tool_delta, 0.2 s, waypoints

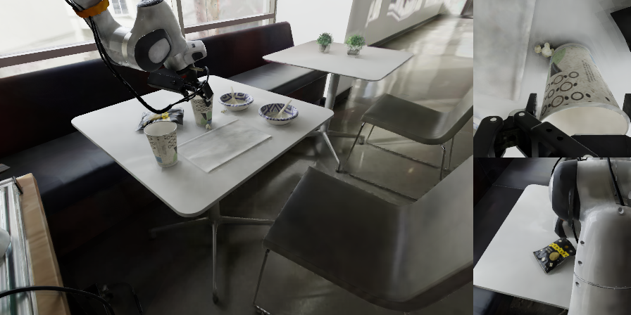R -138 354 842, 21 92 34, -85 0 53, 89. Camera 442, -1 57 82, 100 1 0

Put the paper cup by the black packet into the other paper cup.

R500500500500500500487
